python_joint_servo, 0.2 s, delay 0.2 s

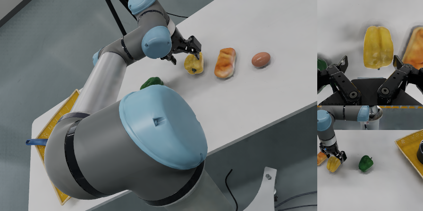R joints 116 -114 -90 -66 90 20, 629 158 74, 0 0 -100, 11 -99 0, 88. Camera 150 -250 760, 34 54 -77, 22 -84 -50
arm.servo_j([2.025, -1.990, -1.566, -1.144, 1.567, 0.351])
arm.gripper.move(0.088)

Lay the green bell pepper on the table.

arm.servo_j([2.082, -1.962, -1.563, -1.171, 1.565, 0.410])
arm.gripper.move(0.089)
